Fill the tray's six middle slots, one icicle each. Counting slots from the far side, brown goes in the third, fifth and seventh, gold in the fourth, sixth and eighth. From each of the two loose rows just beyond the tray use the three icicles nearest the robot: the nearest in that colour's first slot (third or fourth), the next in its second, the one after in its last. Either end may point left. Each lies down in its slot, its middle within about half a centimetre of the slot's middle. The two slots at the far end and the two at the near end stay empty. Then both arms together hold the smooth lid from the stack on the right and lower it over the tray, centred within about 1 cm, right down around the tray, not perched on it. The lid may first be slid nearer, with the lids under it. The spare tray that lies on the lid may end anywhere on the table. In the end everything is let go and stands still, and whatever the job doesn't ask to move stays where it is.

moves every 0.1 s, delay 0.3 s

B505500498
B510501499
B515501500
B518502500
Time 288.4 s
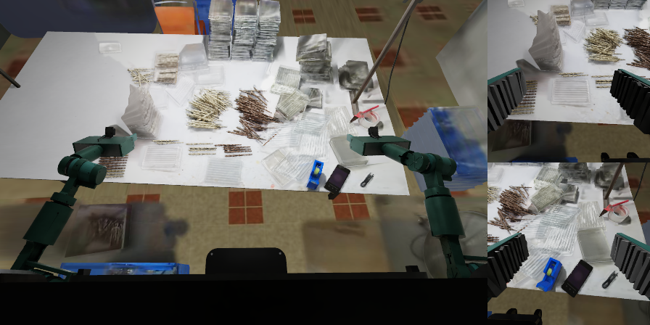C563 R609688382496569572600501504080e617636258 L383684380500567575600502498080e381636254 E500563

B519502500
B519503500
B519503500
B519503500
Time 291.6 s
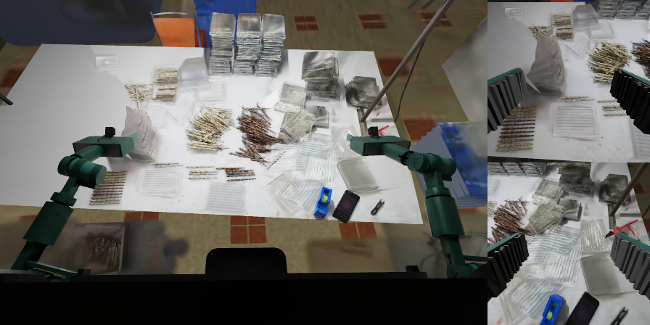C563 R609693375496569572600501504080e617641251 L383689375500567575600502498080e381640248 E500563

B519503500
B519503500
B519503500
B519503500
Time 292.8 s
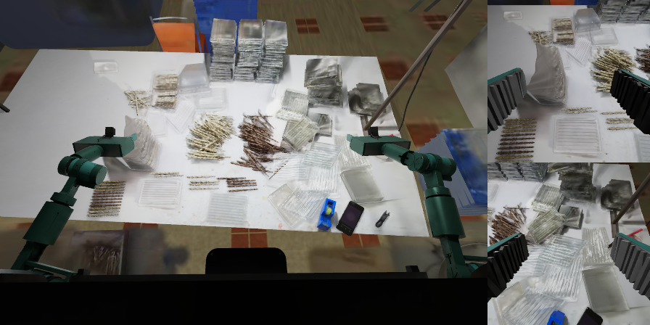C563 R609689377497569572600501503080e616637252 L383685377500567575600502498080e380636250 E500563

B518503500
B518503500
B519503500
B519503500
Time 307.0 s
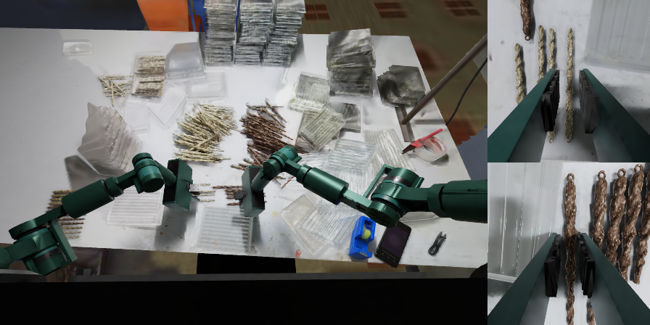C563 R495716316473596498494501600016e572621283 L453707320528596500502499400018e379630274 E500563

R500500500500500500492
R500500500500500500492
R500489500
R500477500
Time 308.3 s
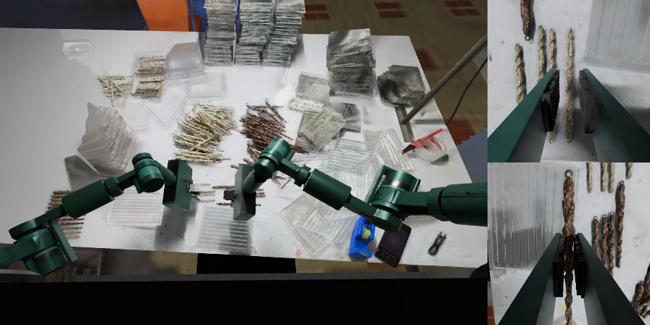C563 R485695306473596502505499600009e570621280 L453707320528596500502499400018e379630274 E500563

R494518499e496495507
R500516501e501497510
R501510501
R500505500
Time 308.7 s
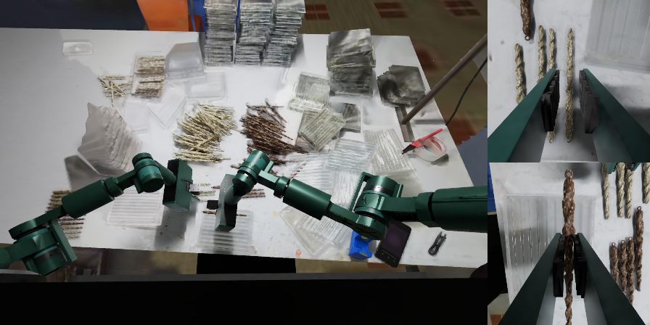C563 R476701302473596503509500600009e561618277 L453707320528596500502499400018e379630274 E500563

hold
hold
hold
hold
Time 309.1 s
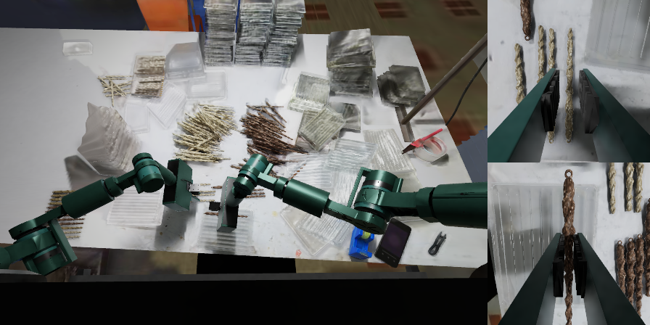C563 R476704302474596503509499600009e561617278 L453707320528596500502499400018e379630274 E500563

R501506500 L500507499
R501512499500502500492 L501513499
R500514499 L501515499
R500514500 L501515500
R500510500 L500512500
R500506500 L500508500
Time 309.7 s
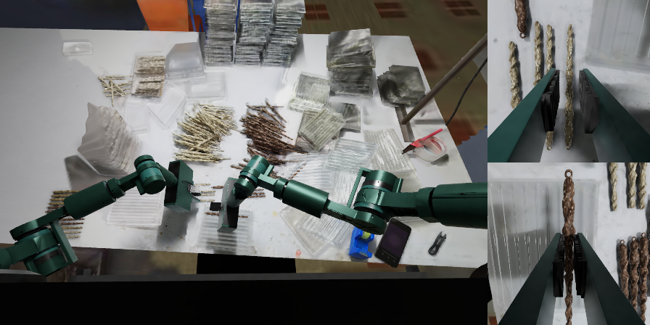C563 R476707302473596504511499599009e561617278 L453711319528596500502499400018e380631273 E500563

R500506500e500497507 L500505500
R500505500e500496507 L500505499
R499503501 L500504500
R499503500 L500503500
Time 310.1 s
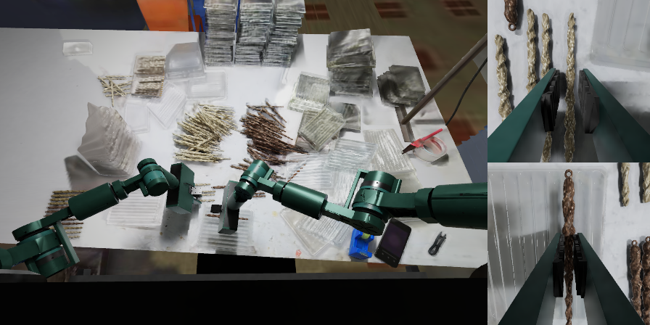C563 R477711302474596503511500599009e560616278 L453715320528596500502499400018e381631273 E500563

R500502500500500500514 L500502500500500501483
R500501500500500500508 L500501500500500501483
L501501499500500500492
L500501500500500500493
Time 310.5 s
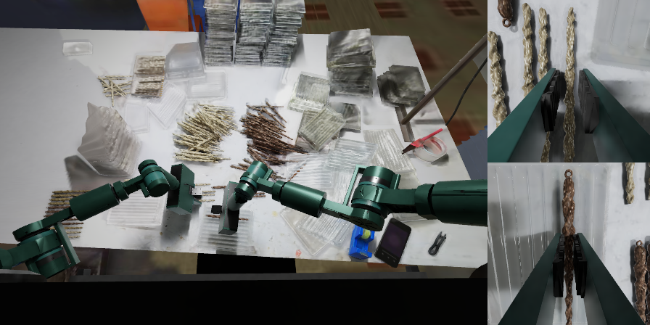C563 R477712302474596503511499599013e560615280 L453716320528596500502500400009e381631273 E500563

L500500500500500500493
hold
hold
R500488500 L500489500
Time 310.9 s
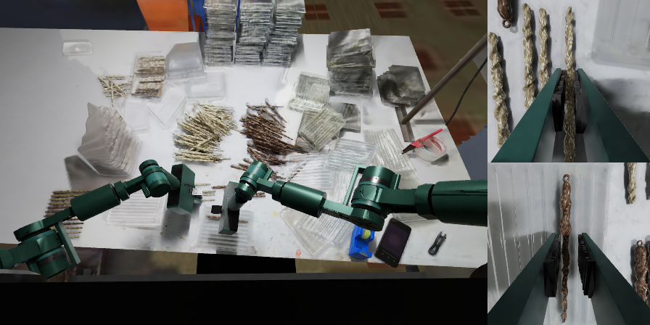C563 R477712302474596503511499599017e560615280 L453716320527596500501500400009e381631273 E500563

R500476500 L500477500
R519480500500498500500 L505466491500502500493
R537486501500495500500 L509458482500504500493
R544491507500495500500 L521468473500504500493
R542491514500495500500 L531480466500504500493
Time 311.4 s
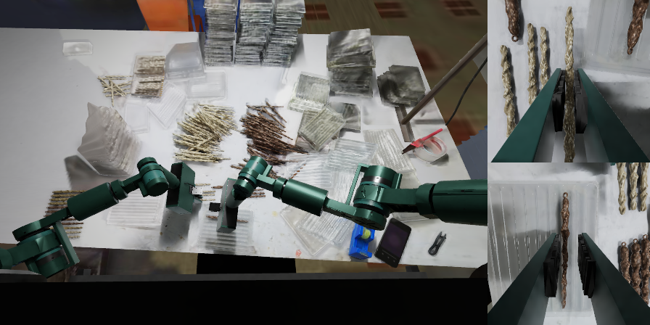C563 R477702303471596504510499600017e566618281 L454707317527596499500499400009e381631272 E500563

R532493526500495499500e529498524 L540490466500505500493
R523495536500496499500e517491527 L544496471500504500493
R503499540500496500500 L549501480500504500493
R487505538500495500500 L552504488500504500493
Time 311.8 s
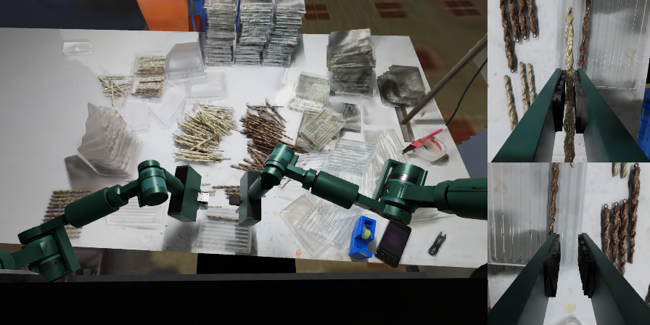C563 R496700307473596500501500600017e579621287 L467696305527596498493499400009e388632271 E500563

R489512521 L531510495
R496517505 L508518499
R499515500 L499516501
R500511499 L500510500
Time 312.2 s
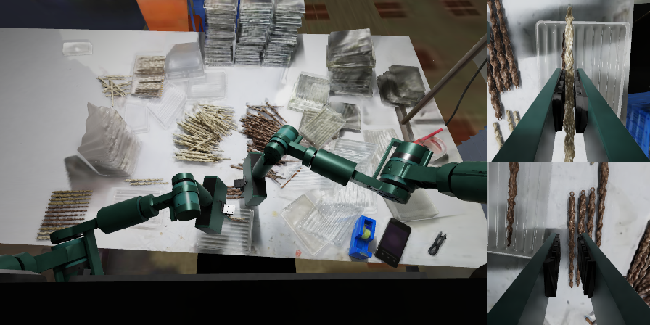C563 R494701324473596501495498600017e578616294 L486698298528596496489499401009e401632270 E500563

R499505499 L500506500
hold
hold
hold
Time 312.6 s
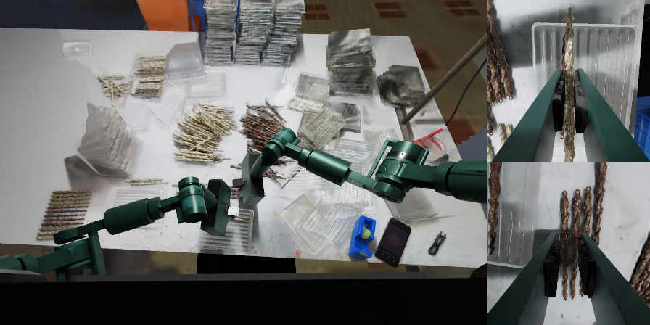C563 R494706323473596500495499600017e575615294 L485703298527596496490499401009e402631270 E500563

R501507495500500500490 L500505498
R501512491500500501490 L500511497501501499493
R501514494 L500508498
R500514498 L499502500
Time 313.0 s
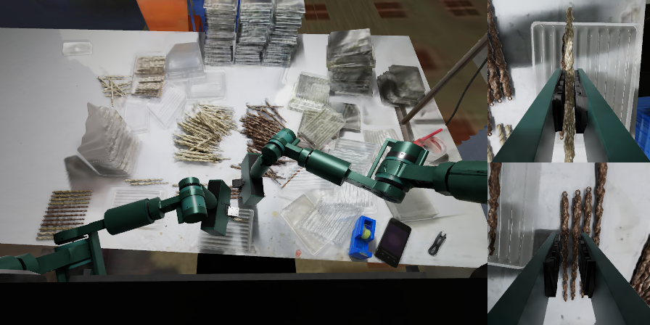C563 R494707323473596500495499600010e575616294 L485704298527596496490499401009e402632269 E500563

R500512499
R499510500
R499507500
R500503500
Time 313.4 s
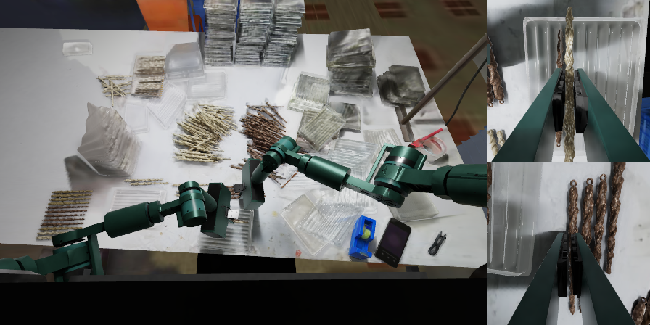C563 R494713321472596500495499600005e574616292 L485706297528596496489499401009e401632268 E500563

R501502496 Le498499506
R500502492 Le498499507
R500498495
R501494499
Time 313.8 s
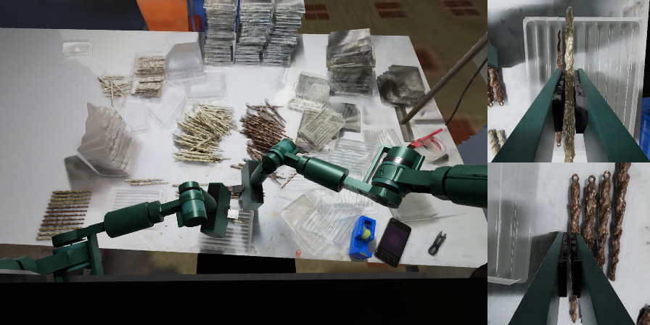C563 R493714320471596500495499600005e573616291 L485706297528596497488500401009e401632269 E500563

R499497503500500499511 L500506499
R495500505500500500511 L500511499
R497503504500500500505 L500509500
R499505502 L500507500
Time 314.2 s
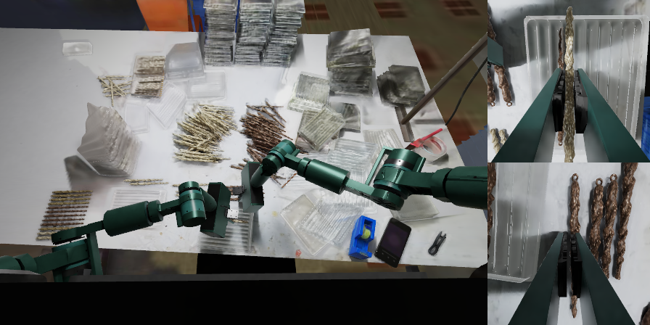C563 R494714319473596499495499600011e574617291 L485707298528596497488500401009e401632270 E500563

R499506500 L501506500
R500507500 L500505500
R500505500 L500504500
R500504500 L500503500
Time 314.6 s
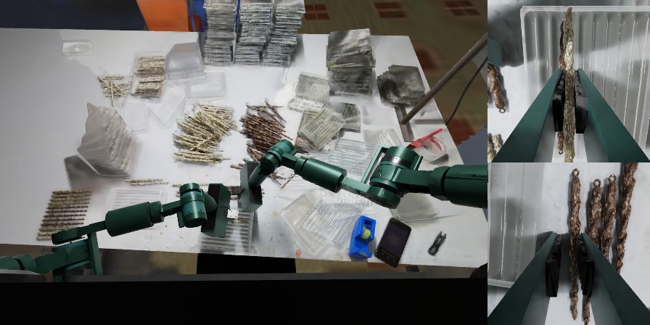C563 R492714320472596499495499600016e571615291 L484710298528596497489500401009e401632269 E500563

R501503499500500500484 L500502500500500500514e498499506
R502502499500500500484 L500501499500500500509e498499506
R502503499499500499493e500498504
R503505495
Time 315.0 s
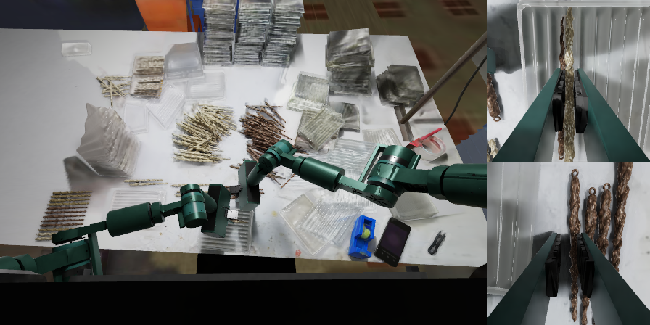C563 R491714322471596501495498600007e570614292 L485711297528596497488500401013e401632270 E500563

R501501498
R500500500500500500505 B500500500
R500500500500500500505
R505507495499500499505
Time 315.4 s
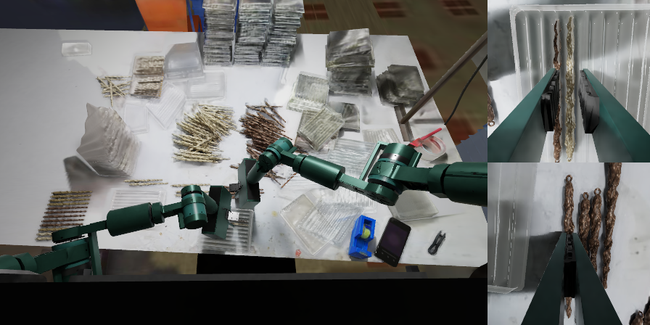C563 R491714322471596500495498600000e570614292 L485711297528596496488500401018e401631270 E500563

R502503498
hold
hold
hold
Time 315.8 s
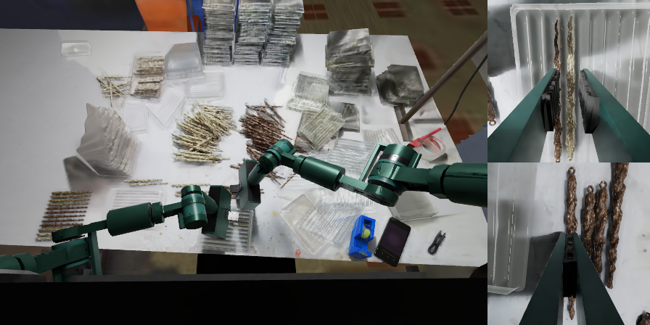C563 R491714322471596500495498600000e570614292 L485711297528596497488500401018e401631270 E500563

R501501497 L500488500
R501501496 L500476500
R501501495 L477479503500498500500
R501501494 L454484506500497500500
R501502495 L449489516500496501500
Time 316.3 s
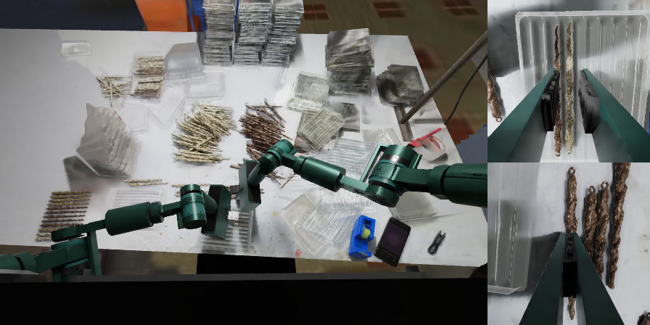C563 R491714321471596500495498600000e571615292 L485706297528596496488500401018e397632271 E500563

R501502495 L453491525500496501500
R501497497 L458494534500496500500
R501493498 L462497540499496500500
R498485500500500499515 L473502545499496500500
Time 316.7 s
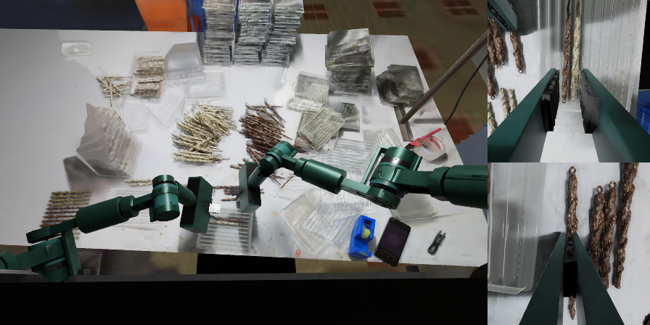C563 R491714319471596500495498600000e572616291 L466700304528596498494500400018e385631272 E500563

R496478501500500499515 L482506549500496500500
R493480505500500500507 L492512528
R492485508 L499518507
R495497506 L500516499
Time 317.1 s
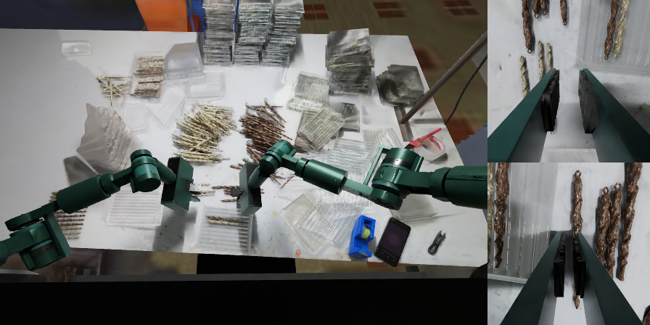C563 R492709317473596498495500600015e573616291 L453701323527596499500499400018e377628278 E500563

R498508504 L500511499
R499510502e493495503 L500505500
R499509500
R499504501
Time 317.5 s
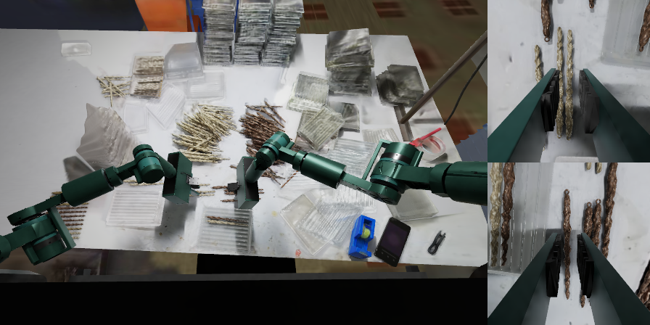C563 R491708320473596499495499600015e572614293 L452707325528596500501499400018e378627280 E500563

hold
hold
hold
hold
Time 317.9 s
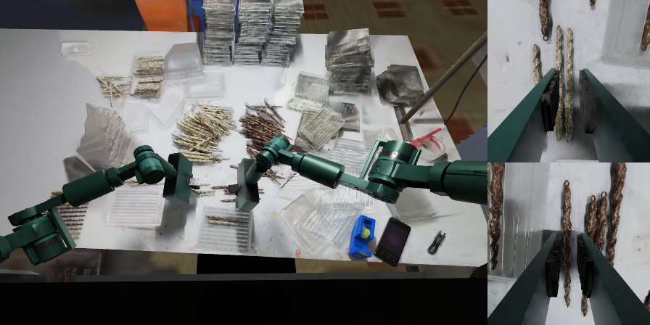C563 R491710320474596499495500600015e570613293 L452707325528596500501499400018e378627280 E500563

R498505498500499499500
R496510497
R497509498
R499507499
R499506500
R500506500
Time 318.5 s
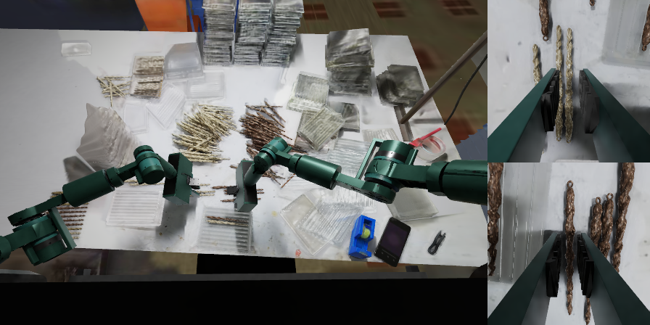C563 R489713319474597498494500600015e567612293 L452707325528596500501499400018e378627280 E500563

R500506500
R500505500
R500504500
R500503500
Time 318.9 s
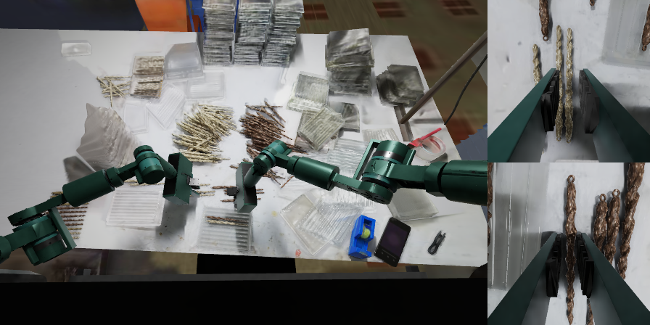C563 R489715319474597498494500600015e566611292 L452707325528596500501499400018e378627280 E500563

R500502500500500500484
R499501500500500500484
R500500500500500500492
R500500501500500500492
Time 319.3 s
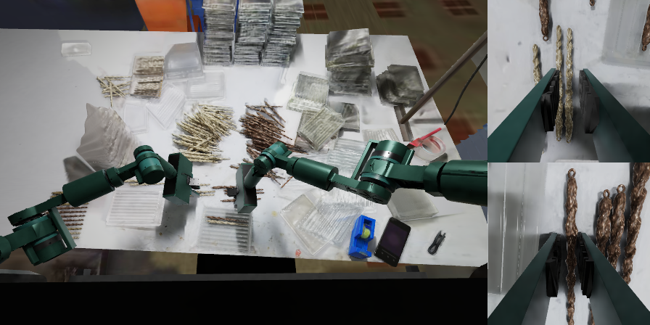C563 R489716319474597498494500600009e565611292 L452707325528596500501499400018e378627280 E500563

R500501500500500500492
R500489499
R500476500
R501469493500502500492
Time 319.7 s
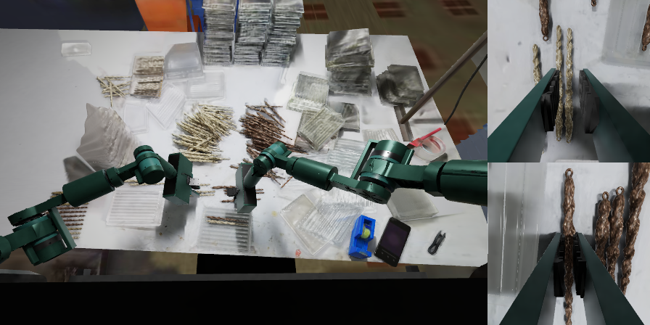C563 R489716319474597498494500600008e566611293 L452707325528596500501499400018e378627280 E500563

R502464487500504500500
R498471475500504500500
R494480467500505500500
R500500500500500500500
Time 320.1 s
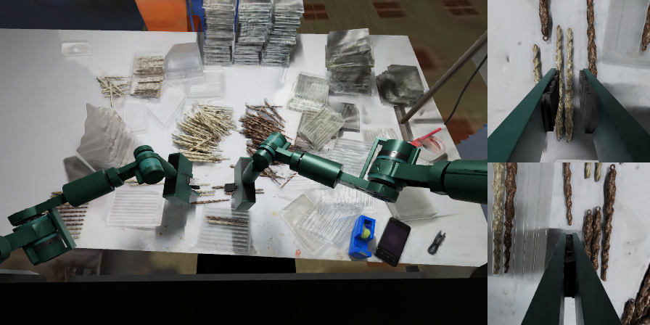C563 R488702317473596500498500600000e571614293 L452707325528596500501499400018e378627280 E500563

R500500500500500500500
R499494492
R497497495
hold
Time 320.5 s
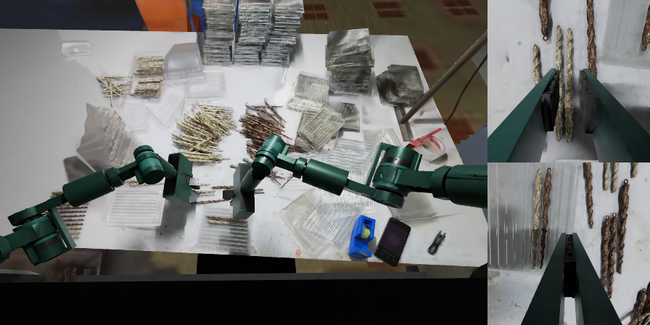C563 R489698312474597502503499600000e574617291 L452707325528596500501499400018e378627280 E500563

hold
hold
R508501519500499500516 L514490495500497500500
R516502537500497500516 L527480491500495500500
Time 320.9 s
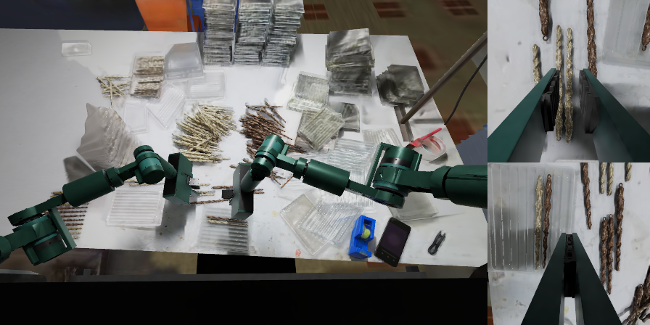C563 R486696310473596501503499600000e575616292 L452707325528596500501499400018e380628280 E500563

R516510542500498500510 L536486489500495500500
R512517540500498500500 L539495490500495500500
R506519520 L524506491
R500519500 L506516493
R499516495 L499515496
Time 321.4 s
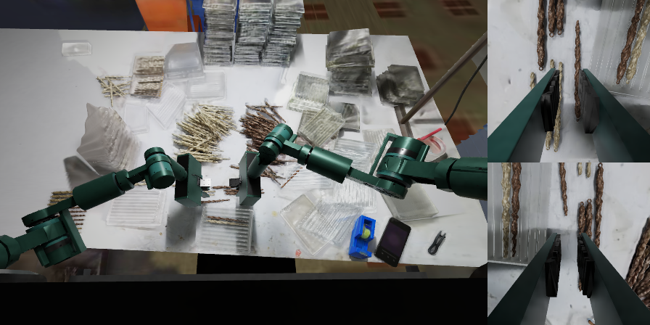C563 R494702325474597499498500600016e575614296 L466701321528596501508499400018e386629279 E500563

R500511496 L500511497
R500505498 L500506498
hold
hold
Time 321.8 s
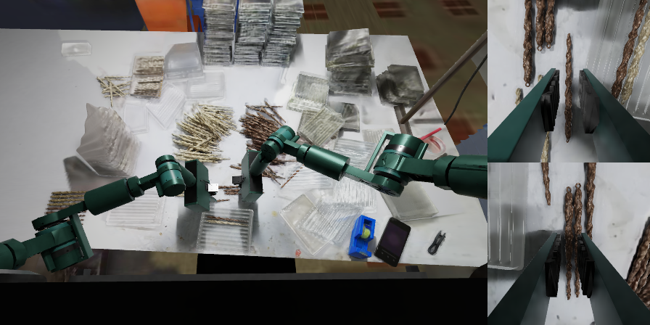C563 R494707326473596500498499600016e573613297 L468707319528596501509499400018e390630278 E500563

hold
R501506500500500500490 L499507500
R503512500500500500490 L499513500
R503512500 L500515499
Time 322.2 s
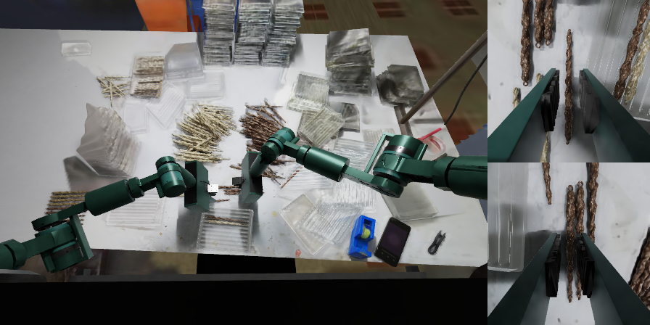C563 R494708326473596500498500600016e573613296 L468707319528596501509499400018e390630277 E500563

R502510500 L500515499
R502508500 L500511500
R502506500 L500507500
R501505500 L501506500
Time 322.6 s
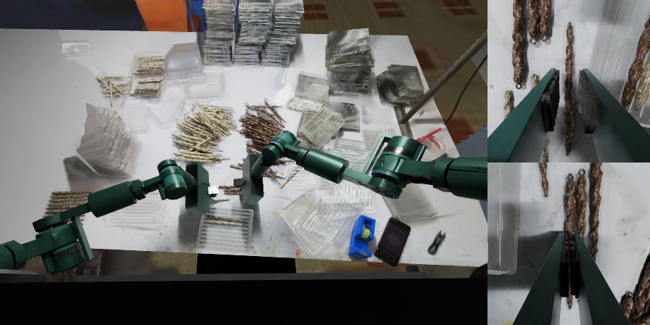C563 R495712326473596500498499600003e572613296 L468713319528596502509499400018e390630277 E500563

R501504500 L500505500
R500503500 L500504500
R500503500 L500503500
L500502499500500501483
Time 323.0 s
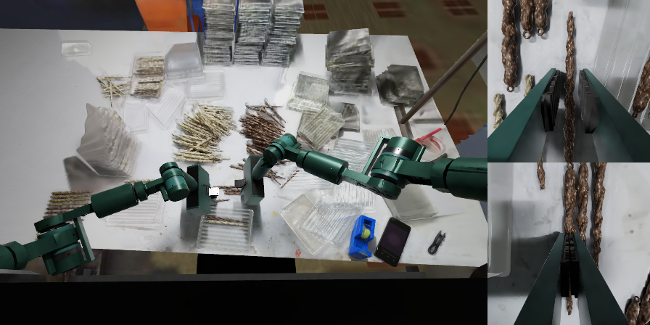C563 R495714326473596500498499600002e572613295 L467715319528596502509499400018e391630276 E500563

L500501500500500501483
L501500500500500500492
L500501499500500500493
L500501500500500500493
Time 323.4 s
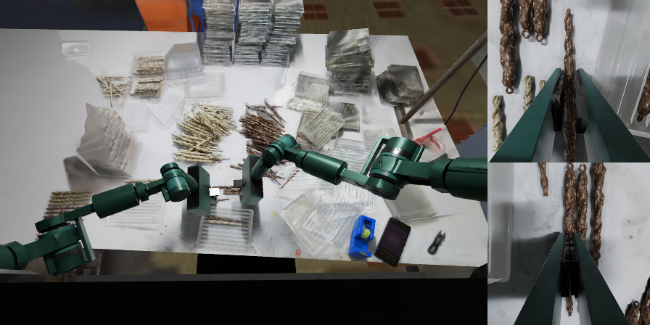C563 R494714326472596500498499600002e571613295 L468716319527596502508500400009e391630276 E500563

L499500500500500500493
R501501498 L500488500
R501501496 L500477500
R501501494 L500469492500503500493
R501501494 L500463486500505500493
R502501494 L506470475500506500493
R501501494 L512479466500506500493
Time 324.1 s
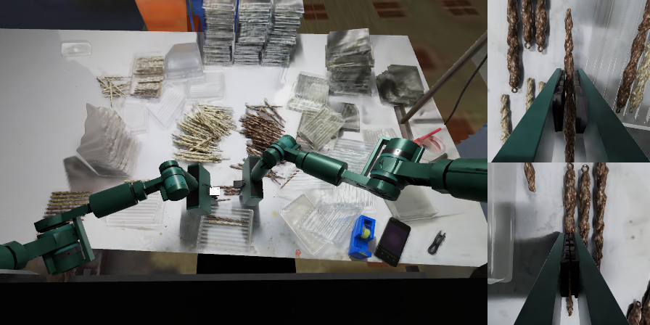C563 R494714325472596500498499600002e572613295 L469707316528596501506499400009e390630276 E500563

R501497496 L518487463500506500493
R501492499 L521493463500507500493
R499483501500500500514 L529499470500507500493
R495473502500500500514 L535504478500506500493
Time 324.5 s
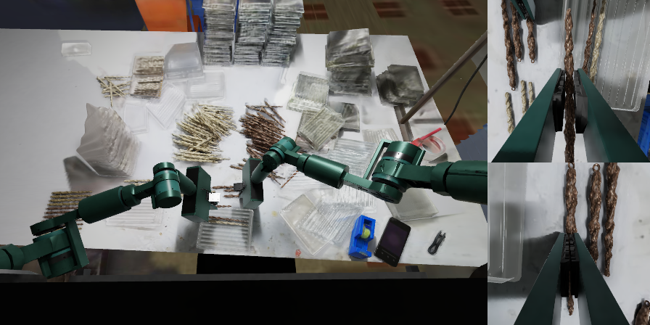C563 R495714322473596500498500600002e574615294 L473697304527596499497499400009e391631274 E500563

R492481502501500500506 L521512489500503499493
R491492503 L506518497
R493501502 L499516500
R495506502 L500511500
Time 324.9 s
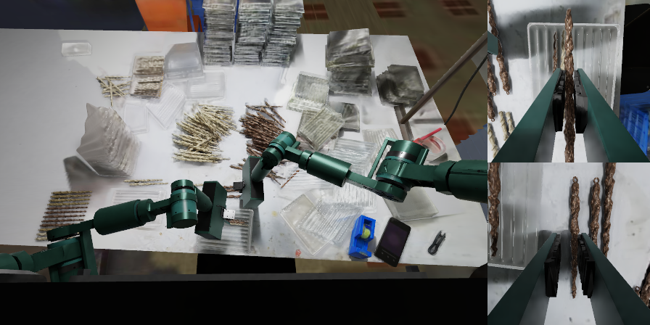C563 R494706322473596500499500600016e575615294 L485698294528596496489499401009e398632271 E500563

R497507502 L500505500
R498507501
R499504500
hold
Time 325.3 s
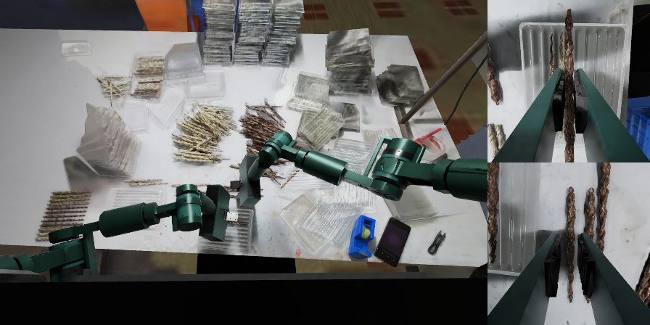C563 R492708323473596500498500600016e573614295 L484703294528596496490499401009e399632270 E500563

hold
hold
R500505502 L501506500
R500510503 L502512500
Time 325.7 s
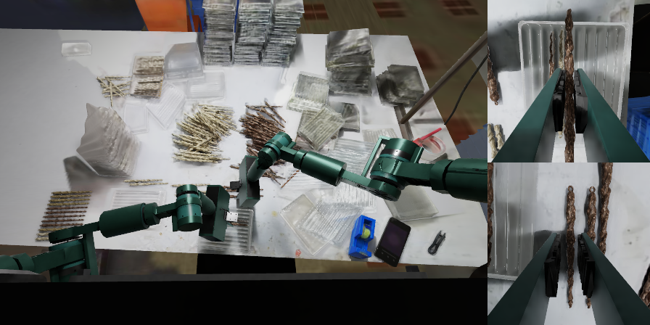C563 R492709323473596500498500600016e571613294 L484703294528596496490499401009e399632270 E500563

R500511501 L501513500
R499509500 L500512500
R499507500 L500509500
R499506500 L500506500
R500506500 L500505500
